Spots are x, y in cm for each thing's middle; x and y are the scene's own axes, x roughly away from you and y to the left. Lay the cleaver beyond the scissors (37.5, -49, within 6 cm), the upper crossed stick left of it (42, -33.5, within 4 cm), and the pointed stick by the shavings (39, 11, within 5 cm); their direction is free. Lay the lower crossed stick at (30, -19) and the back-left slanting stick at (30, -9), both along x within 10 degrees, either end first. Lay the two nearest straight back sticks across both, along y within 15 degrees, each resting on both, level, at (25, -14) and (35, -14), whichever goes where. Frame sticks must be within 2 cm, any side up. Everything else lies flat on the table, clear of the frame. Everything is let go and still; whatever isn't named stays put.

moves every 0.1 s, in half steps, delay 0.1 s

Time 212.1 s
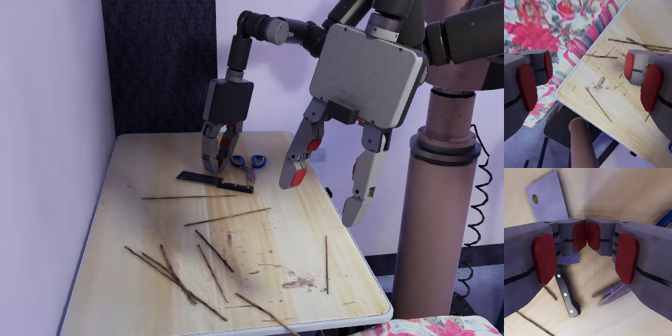C525 R469664604477597493561520577014e538579647 L520604444472596496430483569105e557557475

hold
hold
hold
hold
hold
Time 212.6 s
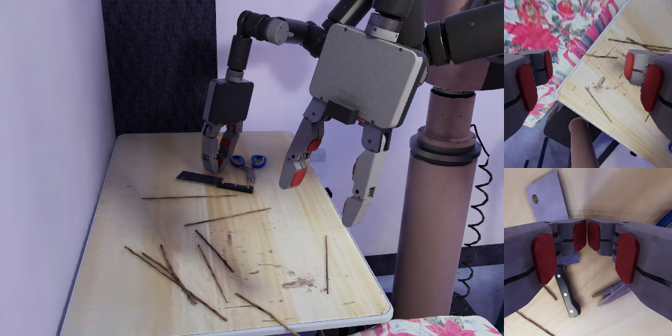C525 R469664604477597493561520577014e538579647 L520604444472596496430483569105e557557475

hold
hold
hold
hold
hold
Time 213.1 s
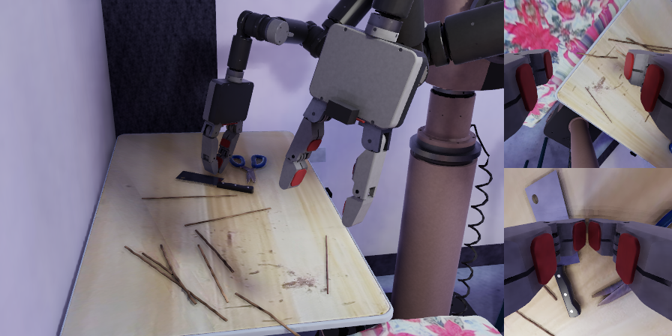C525 R469664604477597493561520577015e538579647 L520604444472596496430483569105e557557475

hold
hold
hold
hold
hold
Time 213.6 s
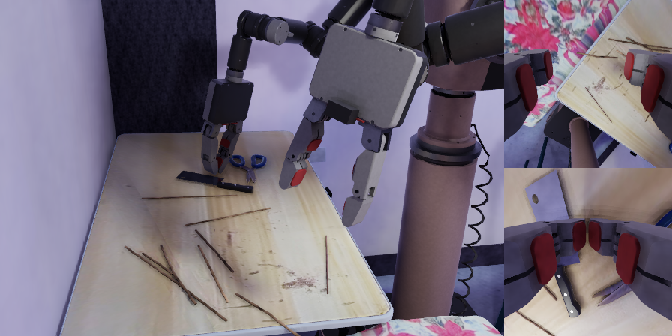C525 R469664604477597493561520577015e538579647 L520604444472596496430483569105e557557475

hold
hold
hold
hold
hold
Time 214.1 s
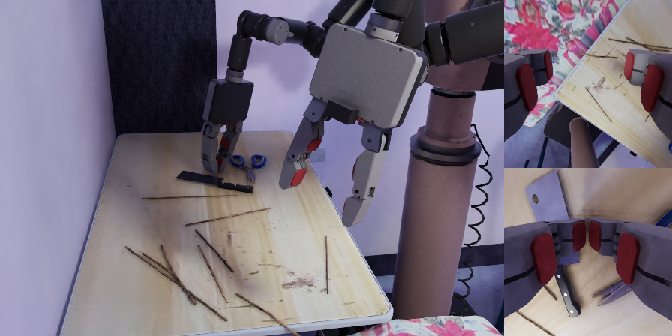C525 R469664604477597493561520577015e538579647 L520604444472596496430483569105e557557475

hold
hold
hold
hold
hold
